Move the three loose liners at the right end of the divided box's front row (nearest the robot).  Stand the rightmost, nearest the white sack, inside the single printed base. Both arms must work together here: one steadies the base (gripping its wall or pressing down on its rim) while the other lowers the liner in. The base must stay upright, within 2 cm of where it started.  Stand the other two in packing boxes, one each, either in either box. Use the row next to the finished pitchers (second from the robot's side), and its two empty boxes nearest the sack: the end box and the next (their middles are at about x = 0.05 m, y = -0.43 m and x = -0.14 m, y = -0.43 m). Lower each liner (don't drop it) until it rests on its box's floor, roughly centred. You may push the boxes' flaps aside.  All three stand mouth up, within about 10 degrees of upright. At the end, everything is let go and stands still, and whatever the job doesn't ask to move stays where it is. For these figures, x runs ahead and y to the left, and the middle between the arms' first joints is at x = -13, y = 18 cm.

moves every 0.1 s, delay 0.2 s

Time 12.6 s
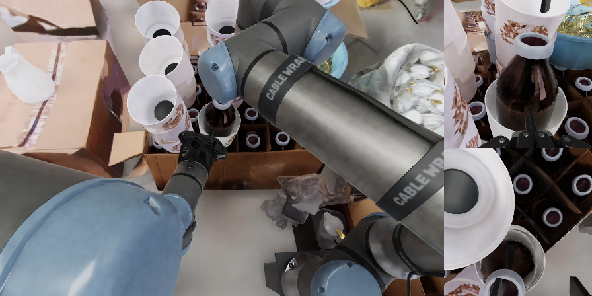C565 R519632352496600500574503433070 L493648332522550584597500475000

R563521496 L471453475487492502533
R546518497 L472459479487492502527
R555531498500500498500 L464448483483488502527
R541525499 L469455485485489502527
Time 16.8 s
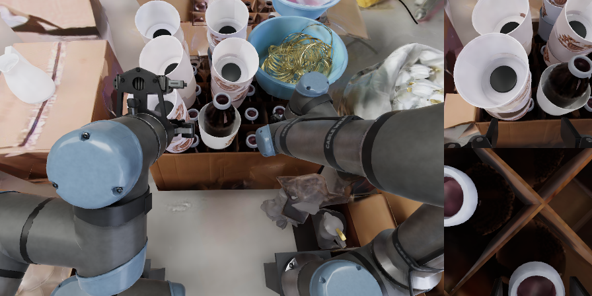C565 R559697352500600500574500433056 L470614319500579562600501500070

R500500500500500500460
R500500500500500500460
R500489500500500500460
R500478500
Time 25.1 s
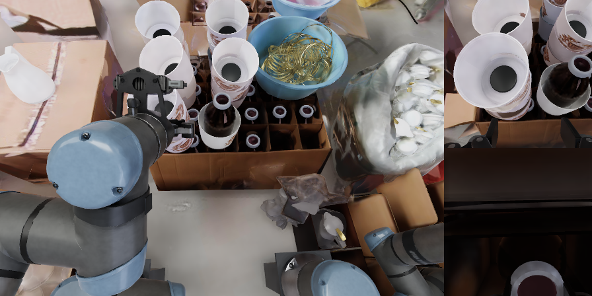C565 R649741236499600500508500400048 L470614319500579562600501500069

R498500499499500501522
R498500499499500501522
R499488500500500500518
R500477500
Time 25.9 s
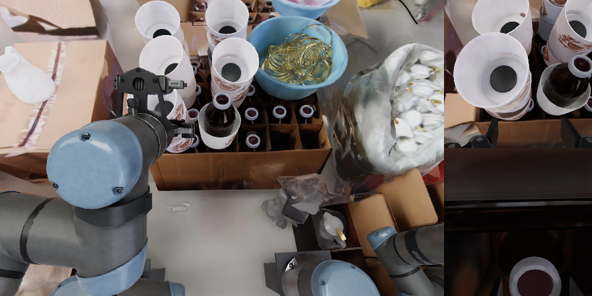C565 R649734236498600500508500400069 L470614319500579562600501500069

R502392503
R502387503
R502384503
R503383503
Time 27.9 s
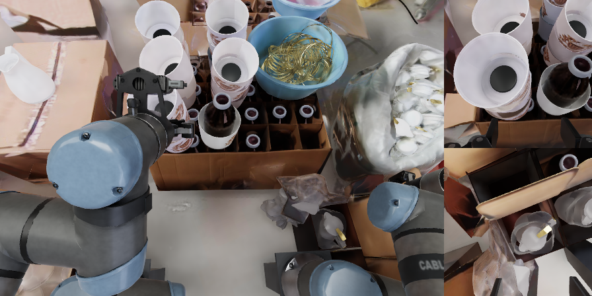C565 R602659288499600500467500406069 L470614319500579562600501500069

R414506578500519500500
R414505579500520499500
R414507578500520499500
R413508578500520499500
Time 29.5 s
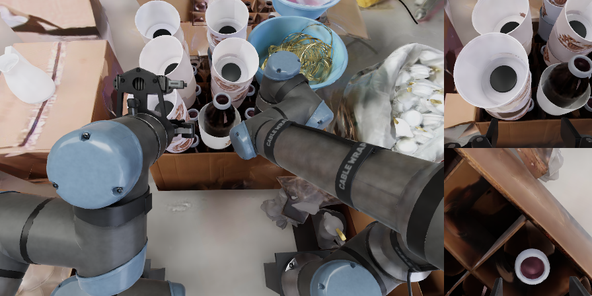C565 R532678348500600500434500425069 L470614319500579562600501500069

R498501501
hold
hold
hold
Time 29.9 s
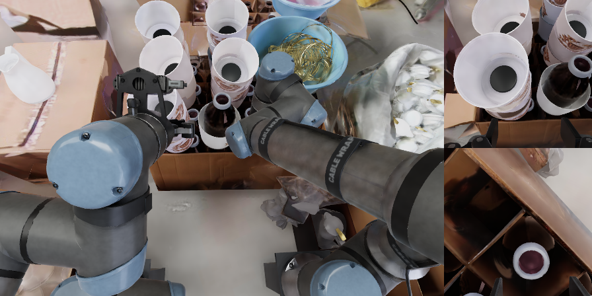C565 R531679349500600500434500425069 L470614319500579562600501500069

R500508500
R500517500
R500532500
R500543499
R500546499
R501545499
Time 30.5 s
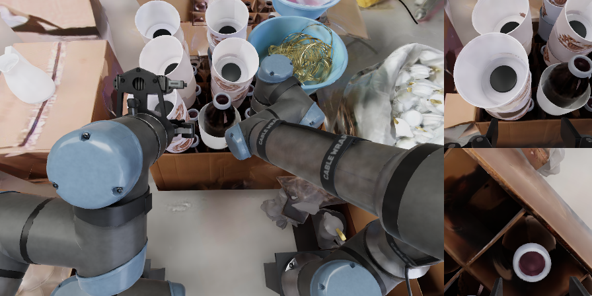C565 R531685349500600500434500425069 L470614319500579562600501500069

R501538499
R501531499
R501521499
R501513499
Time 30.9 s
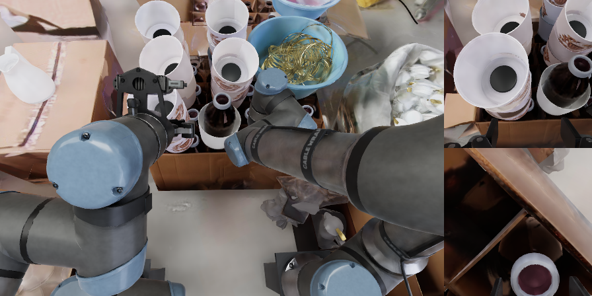C565 R531695349500600500434500425069 L470614319500579562600501500069

R501507499499501500460
R501504499499501500460
R501502499499501500460
hold
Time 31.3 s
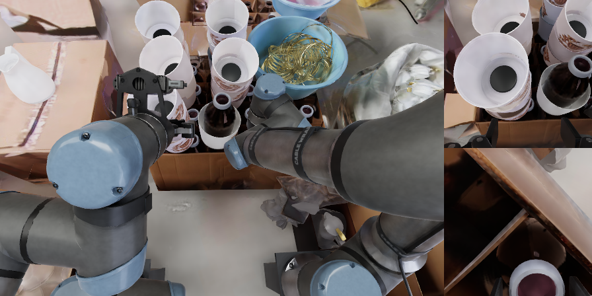C565 R531697349500600500434500425062 L470614319500579562600501500069

R500499500500500500460
R500499500500500500460
R500499499500500500460
R500488500500500500460
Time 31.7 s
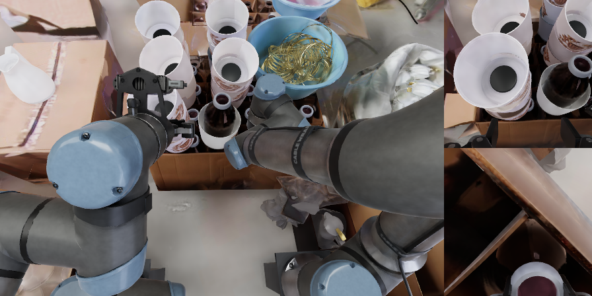C565 R531697349500600500433500426048 L470614319500579562600501500069

R500478501
R500455503
R499436505
R499416505
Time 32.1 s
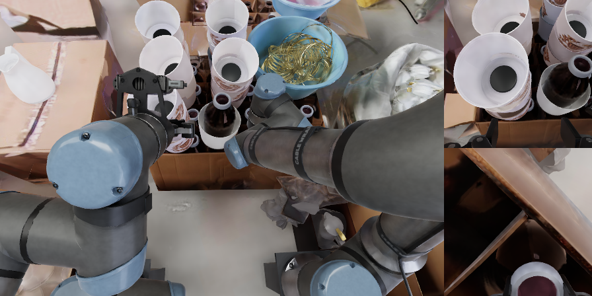C565 R531693349500600499433500426048 L470614319500579562600501500069

R499402503
R500392502
R500386500
R501384499
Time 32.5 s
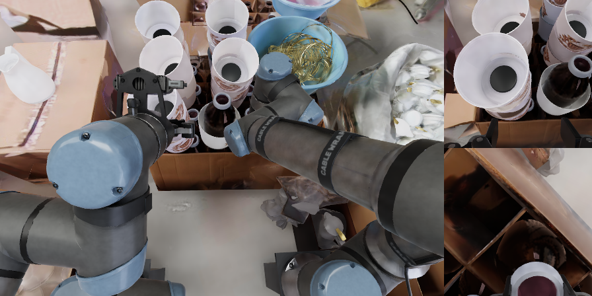C565 R531675350500600499433500426048 L470614319500579562600501500069

R501382499
R507383495
R512384492
R535405480500493500490
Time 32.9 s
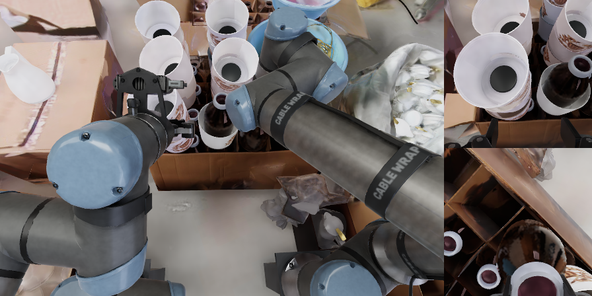C565 R531648351500600499433500426048 L470614319500579562600501500069

R555425469500487500490
R575453459500482500490
R588474452501479500490
R595489448501478500490
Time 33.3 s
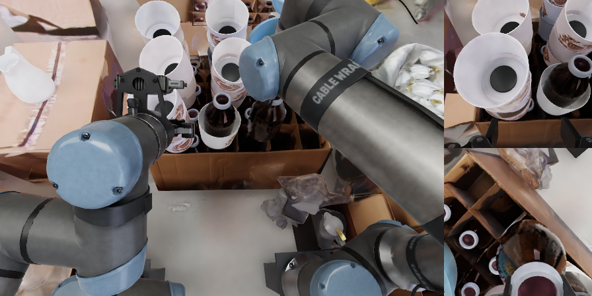C565 R540626346500600499438499422048 L470614319500579562600501500069

R599499446500477500490
R600503445500477500490
R601505444500477500490
R601506444500477500490
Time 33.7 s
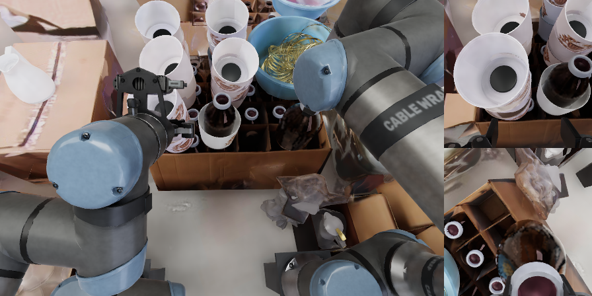C565 R566624333500600500456500410048 L470614319500579562600501500069

R600506443500477500490
R600507443500477500490
R600507443500478500490
R600507443500478500490
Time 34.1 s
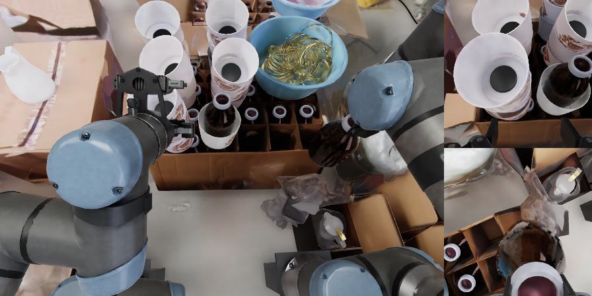C565 R590626320500600500474500404048 L470614319500579562600501500069

R600507443500478500490
R594506447500479500490
R588505450500480500490
R571505459500483500490
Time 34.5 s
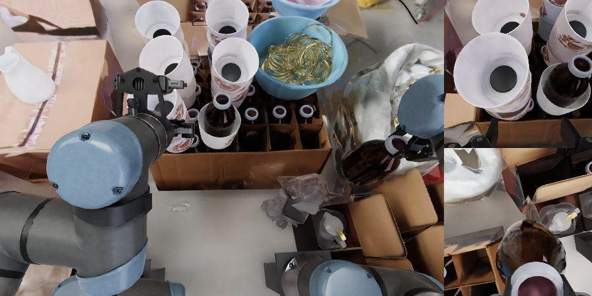C565 R614627307500600499491499400048 L470614319500579562600501500069

R558503467501486500490
R538501478501491500490
R523500486501495500490
R512499493
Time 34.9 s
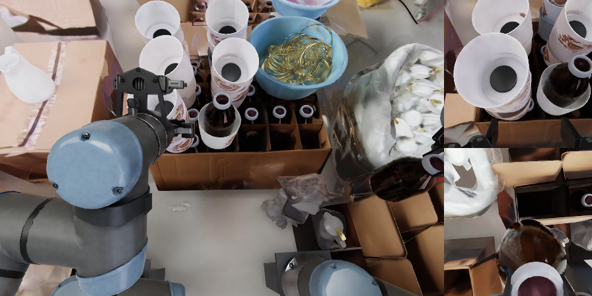C565 R628629298500600499503499400048 L470614319500579562600501500069

R506499497
R503498499
R501498499
hold
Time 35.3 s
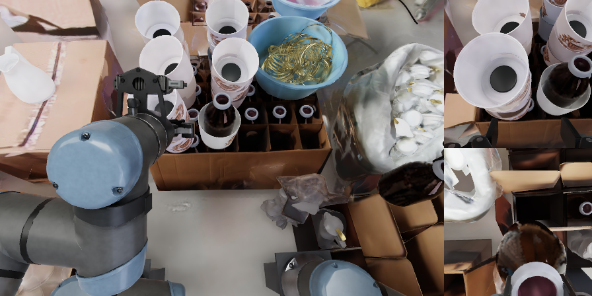C565 R631629297500600500505500400048 L470614319500579562600501500069

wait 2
R509499495
R518500491
R536502481500499501490
R551504474
R560521468
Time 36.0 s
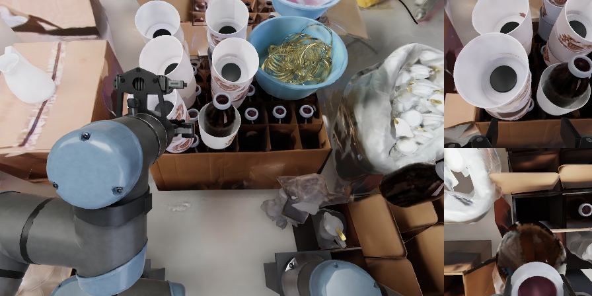C565 R635629294500600500505500400048 L470614319500579562600501500069

R564538465500499502490
R549562472
R531581479
R512589486
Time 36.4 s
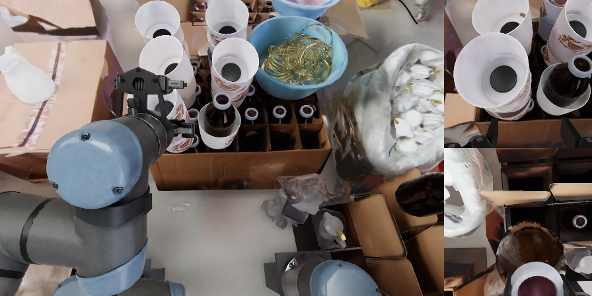C565 R648634288499600500506500400048 L470614319500579562600501500069

R499592492
R490590495
R485588496
R484587497500500501490
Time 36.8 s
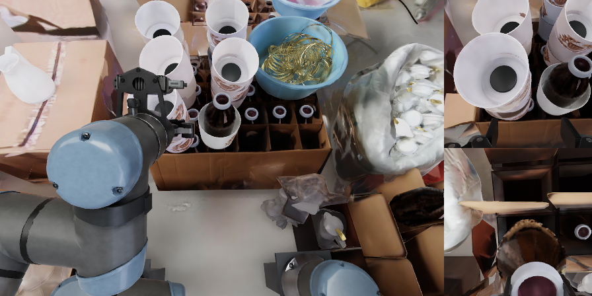C565 R651656285498600500506500400048 L470614319500579562600501500069

R484586498
R488586498
R491587498
R494587498
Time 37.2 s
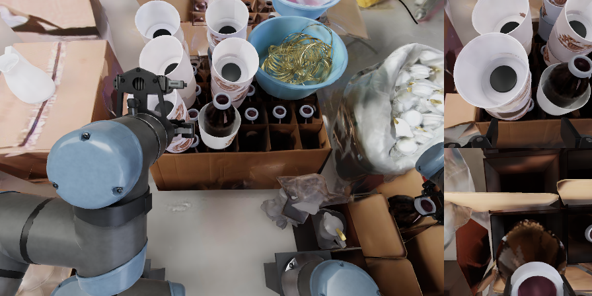C565 R648676285498600500506500400048 L470614319500579562600501500069

R496587498
R497585499
R497583499
R497574499
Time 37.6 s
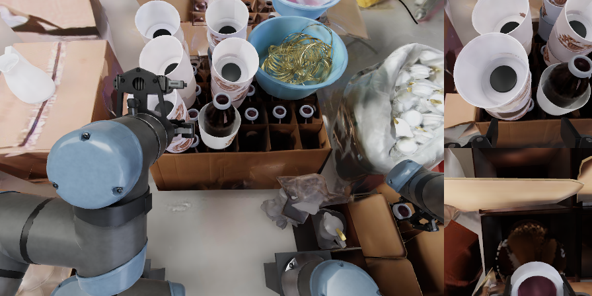C565 R647700285497600500506500400048 L470614319500579562600501500069

R498565498
R498558498
R498553498
R498550499
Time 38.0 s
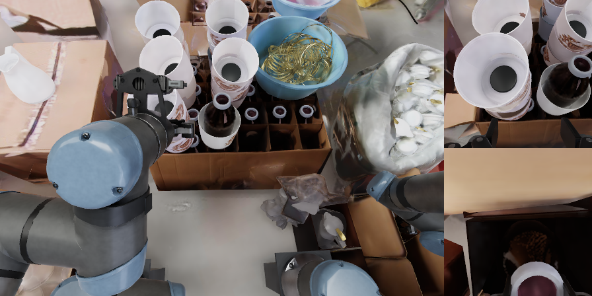C565 R647716285497600500506500400048 L470614319500579562600501500069

R498549499
R497548500500500499490
R497548500500500498490
R497544500500500497490
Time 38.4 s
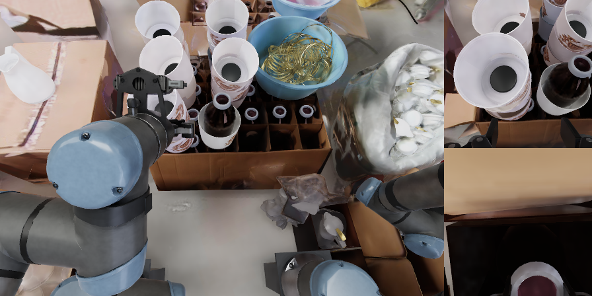C565 R646728284497600500506500400048 L470614319500579562600501500069

R497539499500500497490
R498531499
R498525499
R499516499
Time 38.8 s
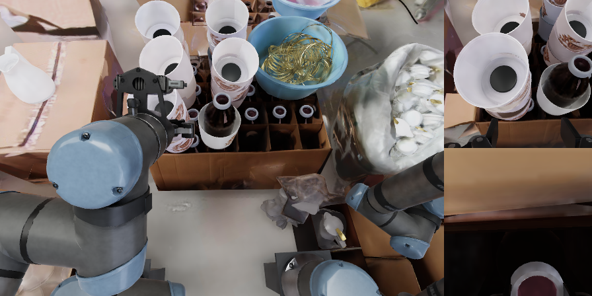C565 R646738284500600500506500400048 L470614319500579562600501500069

R499510500
R500506500
R500503500
hold
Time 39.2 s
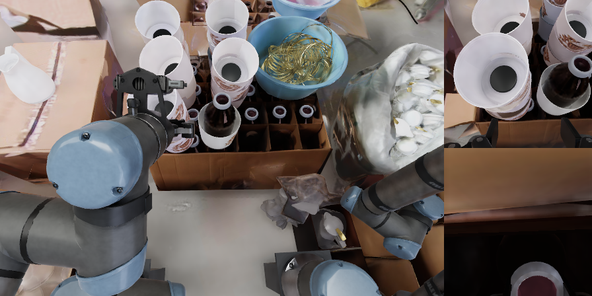C565 R646741284500600500506500400048 L470614319500579562600501500069

hold
hold
R500501499499500500522
R500500499499500500522
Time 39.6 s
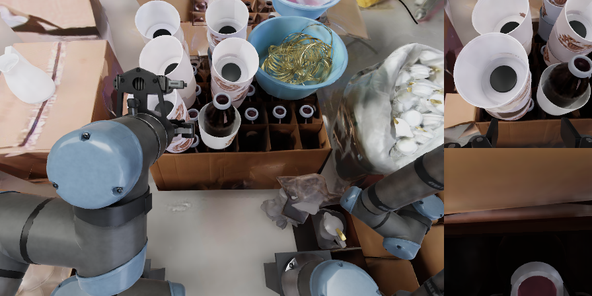C565 R646741284500600500506500400048 L470614319500579562600501500069

R499500499499500500522
R499500499499500500522
R499490500500500500518
R500479500
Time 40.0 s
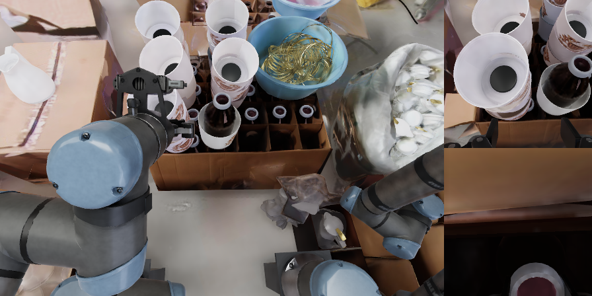C565 R646741284500600500506500400067 L470614319500579562600501500069

R500458500
R500441500
R502422499
R503408499
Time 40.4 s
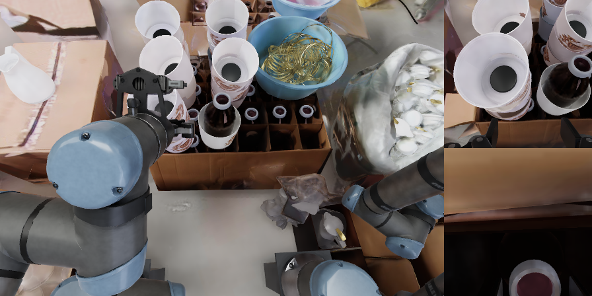C565 R646733285500600500506500400069 L470614319500579562600501500069

R504399499
R505394498
R505391498
R506390498
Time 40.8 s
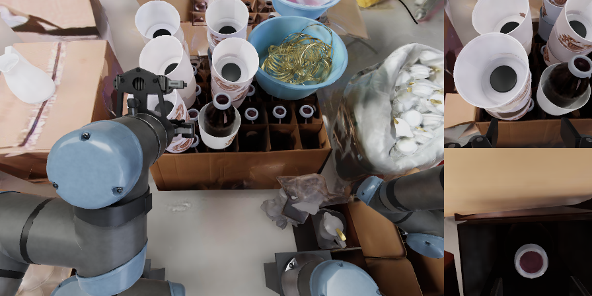C565 R647709285500600500506500400069 L470614319500579562600501500069

R505396498
R504403498
R503421498
R502436498
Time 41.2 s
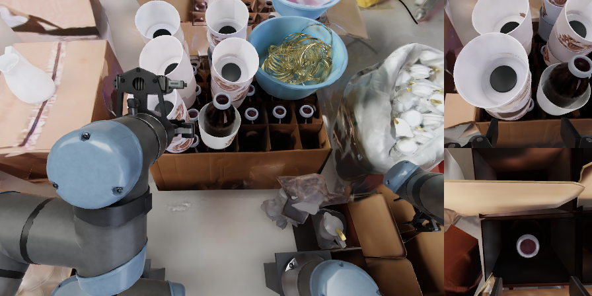C565 R649687285500600500506500400069 L470614319500579562600501500069

R501457499
R501474499
R500486499
R500493500
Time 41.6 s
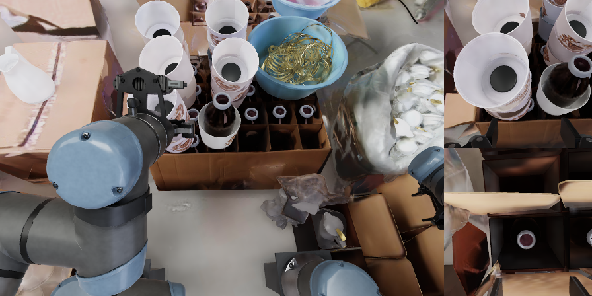C565 R649673285500600500506500400069 L470614319500579562600501500069

R500496500
hold
hold
hold
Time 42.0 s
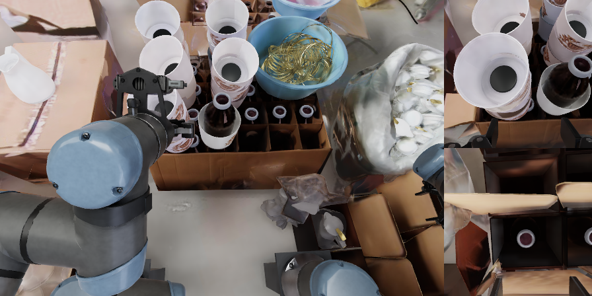C565 R649671285500600500506500400069 L470614319500579562600501500069

hold
hold
hold
hold
